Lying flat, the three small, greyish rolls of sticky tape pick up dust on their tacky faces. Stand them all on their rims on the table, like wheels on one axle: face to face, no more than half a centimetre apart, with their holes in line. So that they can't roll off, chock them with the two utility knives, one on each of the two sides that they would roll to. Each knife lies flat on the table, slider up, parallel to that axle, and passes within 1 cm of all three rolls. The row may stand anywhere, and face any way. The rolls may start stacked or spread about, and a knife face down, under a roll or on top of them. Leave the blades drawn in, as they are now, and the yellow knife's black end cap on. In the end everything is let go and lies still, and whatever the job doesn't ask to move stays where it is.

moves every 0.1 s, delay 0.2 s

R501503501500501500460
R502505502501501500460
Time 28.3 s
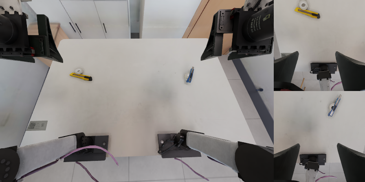C569 R567561303500587548600498503087 L432565304499588547600500501087

R506515507501503500468
R509520510503505500490
R516534514505510500495
R522545517506514500500
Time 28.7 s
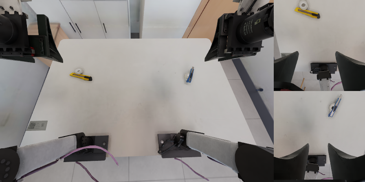C569 R568567306500588548600498502038 L432565304499588547600500501087

R526555518505517500500
R527559519505518500500
R528561519505519500500
R528560519505520501500
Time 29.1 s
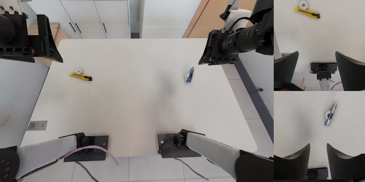C569 R575586315507584554599498490038 L432565304499588547600500501087

R528559519504520501500
R527561519502519502500
R522552513501516502500
R518540508501514501500
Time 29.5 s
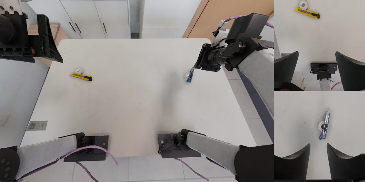C569 R583606324517579559596499473038 L432565304499588547600500501087

R514524505501511501500
R511516505501509500500
R509512503501507500500
R508510502501506500500
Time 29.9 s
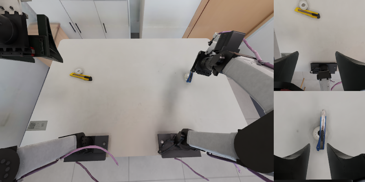C569 R587616327522579557593500464038 L432565304499588547600500501087

R506507500501504500500
R506504500500504500500
R505503499500504500500
R505502500500503500500
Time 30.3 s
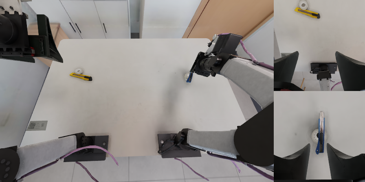C569 R588618328523579557593500462038 L432565304499588547600500501087

R504502500500503500500
R504502500500503500500
R504501500
R503500500
R502499501
hold
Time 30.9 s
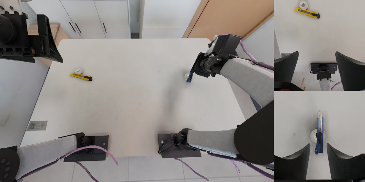C569 R589619327525579556592500460038 L432565304499588547600500501087

hold
hold
R501502502
R501505503500500501500
R503514504497500502500
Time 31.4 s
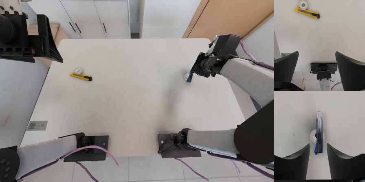C569 R589619328525579557591500460038 L432565304499588547600500501087

R504520505496500502500
R503520507496500502500
R503514509498500502500
R502507510
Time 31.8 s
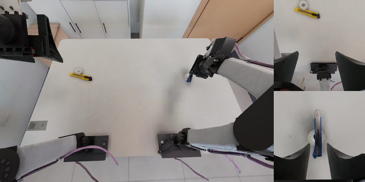C569 R590626328524582551591499459038 L432565304499588547600500501087

R503502511501500501500
R502498510
R501497509
R501495508
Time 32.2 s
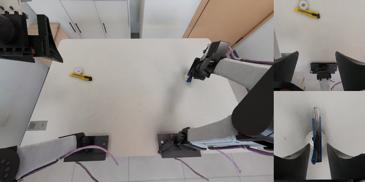C569 R591631328523584549591499458038 L432565304499588547600500501087

R500495507
R500495506
R500495506
R500495506
R500495506
R500496505
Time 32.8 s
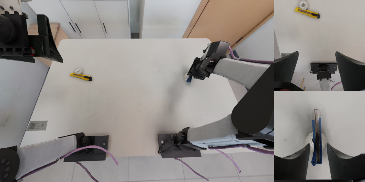C569 R591631329523584549591499458038 L432565304499588547600500501087

R500497503
hold
hold
hold
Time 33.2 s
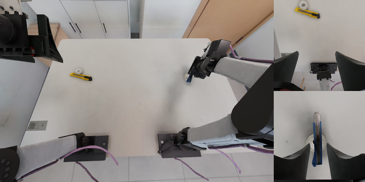C569 R591630330524583550591500458038 L432565304499588547600500501087

R500500500499499500461
R500500500499499500461
R500501499499499500480
R500501498499500500480
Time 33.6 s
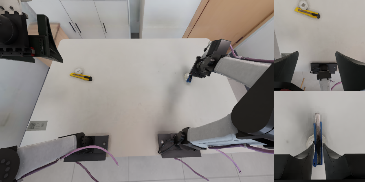C569 R591630331523583551591500458020 L432565304499588547600500501087

R500501498499500500480
R500497499500500499490 L499503501501500500481
R500494499 L498506503502499501481
R498482499503499498490 L495515507505498502489
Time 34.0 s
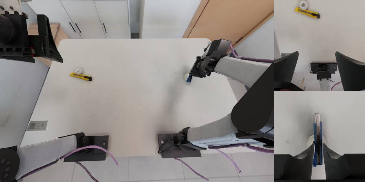C569 R591630331523583550591500458020 L432566304499588547600500501079

R496470498506499498490 L492521509508497503500
R474467490508493498490 L488536513513495504500
R453468483510488498490 L483548518517492505500
R432484471507484499490 L479559518517490506500
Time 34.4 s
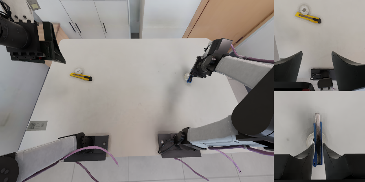C569 R590625329523582552591500459020 L430575310497583556600503502069

R424497467504482501490 L478564518516489505500
R424504465502483502490 L478566519516489505500
R426504465502484502490 L477566519516489505500
R427504464502485502490 L478564518516489505500
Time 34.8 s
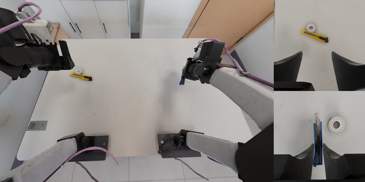C569 R567621320511579560598502479020 L423597322486566574599508512069

R430505462502486501490 L477567517513489504500
R432506462502488501490 L481562511508490502500
R434507462501488501490 L484552506504492501500
R438508463501490501490 L488532504504494501500
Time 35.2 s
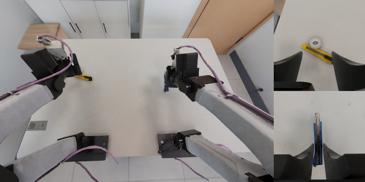C569 R540621310495577563600504503020 L417617331475546585597511523069

R442508464501491501490 L490520503503495501500
R459513472500495499490 L493513500502496500500
R474519480499499497490 L494509500501496500500
R490523489498502496490 L495505499501497499500
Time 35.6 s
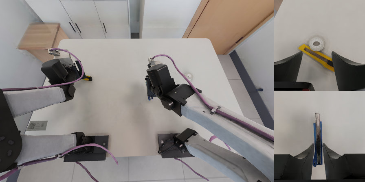C569 R518622299482577561597506522020 L414626333471542586596512527069

R498521494498503496490 L496503499
R504516496499503497490 L497502499
R505513496499503497490 L497502499
R504509496500502497490 L497502499
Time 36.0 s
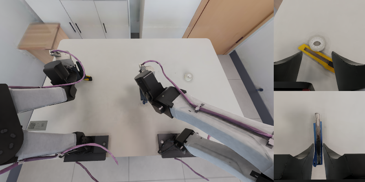C569 R514628297484580558598504521020 L414627333470541586595511528069

R504508496 L497501499
R503506496 L497501499
R503505496 L498501499
R503505496
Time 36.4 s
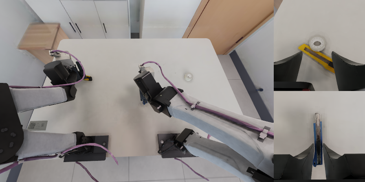C569 R514629297486580558598503521020 L414627333469541586595511529069

R503505496
R504505496
R503503497
R502501499
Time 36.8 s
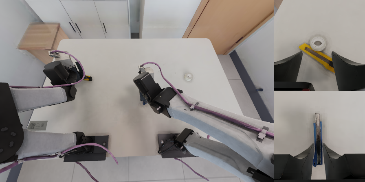C569 R515630296487580558598501520020 L413627333469541586595511530069

hold
hold
hold
hold
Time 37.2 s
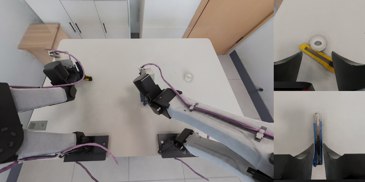C569 R515631296488580558598501520020 L413627333469541586595511530069

R499501500 L499502502
R499504500499500500490 L498505505
R500508500497500499490 L496512511498500500500
R500512500496500498490 L493516518
R500514500496500497490 L491511525499500501500
R500511501497500498490 L490503528
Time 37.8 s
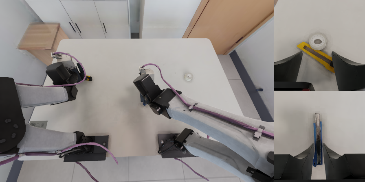C569 R515632296488581557598500520020 L413634333469545584595511530069

R499508501 L492500524501500501500
R499506501498500499490 L494500519
R500506500 L496500515499501500500
R500504500 L498501512
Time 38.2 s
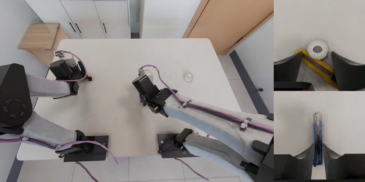C569 R515635296490582556598499520020 L410635340468544584595511531069

R500503501 L499501509
R499502501 L500500506
R499502501 L500501505
L500501505
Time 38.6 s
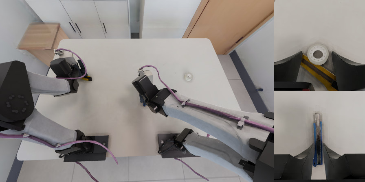C569 R515635296490583555598498520020 L409635342467544584594511531069

R499499501 L500500504
R498498502 L500500502
R498498501
R497498501
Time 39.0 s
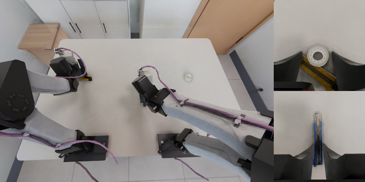C569 R516636296491583555598498520020 L409636343468545583594511531069

R497498501
R498498501
hold
hold
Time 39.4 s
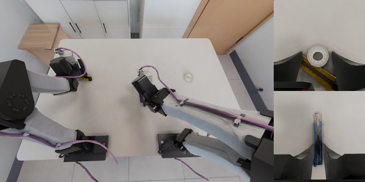C569 R515636296490583555598498520020 L409636343468545583595511530069

hold
hold
R500500500500500500518 L501499501500500500460
R500500500500500500518 L501500501500500500460
R500500500500500500516 L500499501500500500460
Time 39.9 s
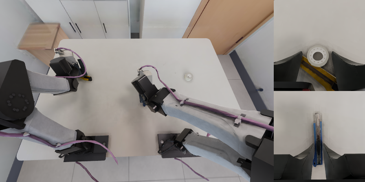C569 R515636296490583555598499520021 L409636343468545583595511530052

L500499501501500500460
L500499501501500500460
L500499501500500500460
hold
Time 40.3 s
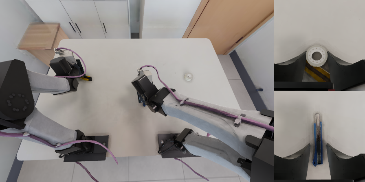C569 R515636296490583555598499520037 L409636343468546583595511530047

R500497500 L501496500501500501490
R500494500501500501500 L501493499502500501490
R500483501504500504500 L502482497504500502490
R499473502506500506500 L504472494507500502490
R510466506511502507500 L524466486501500500490
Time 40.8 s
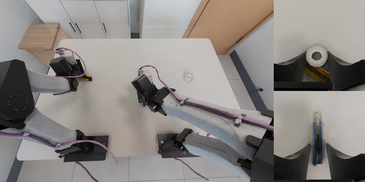C569 R515635296490583554598499520037 L409636343468546583595511530047

R523466510514504506500 L542465477494500497490
R547480516515509502500 L560472473487500494490
R566498518515511497500 L564478473484498492490
R576511519514513493500 L564480478483496492490
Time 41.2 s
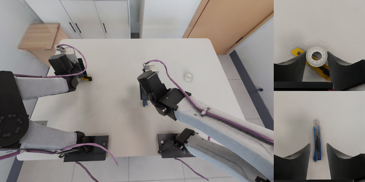C569 R520622300485572568599507514037 L422630335474557578596512524047

R577513517513512491500 L563475484485494491490
R575513515512510491530 L564473485485493490490
R573513514511509491530 L565476485485492489490
R570514512510509492517 L568481485483492489490
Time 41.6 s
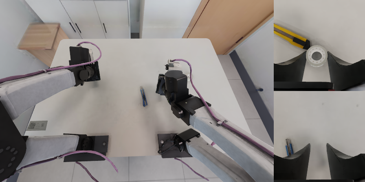C569 R545623311503557582600504493050 L445628323482582554598511517047

R567517512509508492500 L570491482480493489490
R561521509506507493500 L573494480479493487490
R555522507505506494500 L575494479478494486490
R540520503503503496500 L577493478477494485490
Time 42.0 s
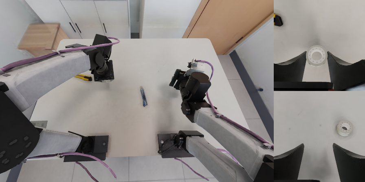C569 R571622320522539590597501475067 L467624315488595528598508516047

R529520499500502497500 L580494476476495485490
R516515497499500498500 L577495475477495486490
R511511497499500498500 L575496474478496487490
R507506498 L558502479482496490490
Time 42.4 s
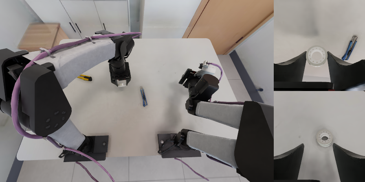C569 R584626323530533590595501468067 L491622307499600500599501516047

R505505498500499499500 L543509484485496493490
R503502498 L523511489490496497490
R501502498 L512511493493496499490
R500502498 L507507495496497500490
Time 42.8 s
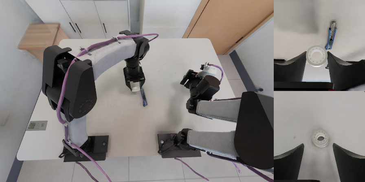C569 R586627323530532590595501468067 L505626302506598483598497518047

R501502498 L505505497
R501502498 L504502498
R500502497 L504501498
R499502497 L504500498
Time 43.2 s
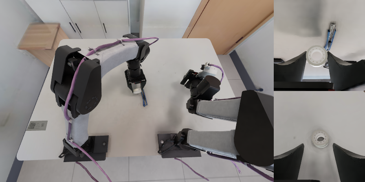C569 R586627323530532590595501468067 L506628301506598479598498520047

R500503497 L504500498
R500503497 L503500498
R499504497 L503500498
R499504497 L503500498
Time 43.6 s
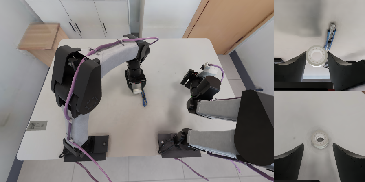C569 R586627323529531590595500469067 L506628301506598479598498520047

R499503498 L502500498
R499502499
hold
hold
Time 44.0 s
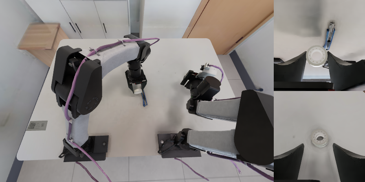C569 R586628323529532590595500469067 L507628301506598479598498521047

hold
R501502502 L500503499
R502505504 L500506498499500501490
R504512511 L501512496
R507516517 L501517494497500502490
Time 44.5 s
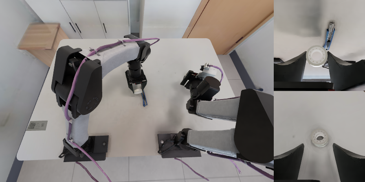C569 R586629323529532590595500469067 L507628301506598479598498521047

R508515521 L499518493496500503490
R510508524 L497518492495499503490
R509501522503500499500 L496515494496499502490
R508499519503500499500 L496512494497500502490
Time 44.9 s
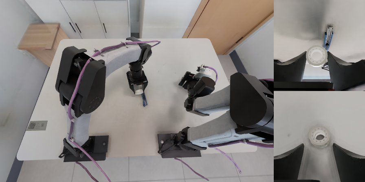C569 R587636327529535589595500469067 L508631300505597478598499521047

R506497515 L496509494497500502490
R505497513 L496508495498500502490
R504497510 L496507495
R504497508 L496506495
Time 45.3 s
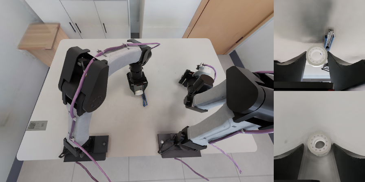C569 R589637330529533590595499469067 L509633300505597478598500521047

R503497507 L495506495
R503497506 L495506495
R503497506 L496505496
R503497506 L498503498
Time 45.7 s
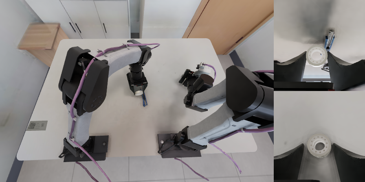C569 R589637331529533590595499469067 L508633300505597477598501521047

R503497505 L498502499
R502498504
R501499502
hold
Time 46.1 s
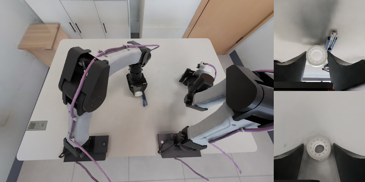C569 R590636332529532590595499469067 L508634299504597476598501521047

hold
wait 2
R500500500500501500460 L500500500500500500517
R500500500500500500460 L500500500500500500517
R500500500500500500460 L500500500500500500515
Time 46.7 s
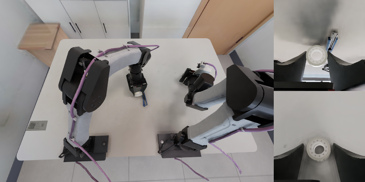C569 R590636332529532590595500469050 L508634299504597476598501521048

R500500500500500500460
R500500500500500500460
R500500500500500500460
R500497500501500499490 L500497500
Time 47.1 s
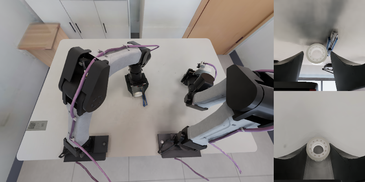C569 R590636332529532590595500469048 L508634299504597476598501521063

R499493499 L500493500501500499500
R498483497505500498490 L501482501502500498500
R496472495508500497490 L501472501504500497500
R479466489501498497490 L497453504508499495500
R462466484492495498490 L495435507513497494500
R449470484485493498490 L474443516518490498500
R448474487482493498490 L454461523520482504500
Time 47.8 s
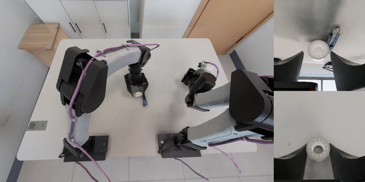C569 R584631329526538589596498472048 L507628298505597477598500521063

R451477492481494498490 L434484527518475511500
R454474497483495498490 L428496528516473515500
R454474498483496500490 L429498526516473516488
R453477498482497501490 L431495526518473516488
